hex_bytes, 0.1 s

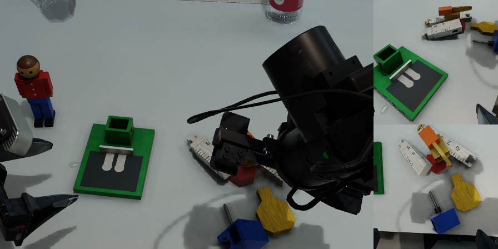R 93 480 323, -20 89 42, 94 29 -16, 87. L -164 527 356, 78 45 43, 49 -2 -87, 88. Camera 623, 0 77 63, 100 0 0

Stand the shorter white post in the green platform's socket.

7FD78C84C7C97C57FC0197F67FE8137FD8077F9000
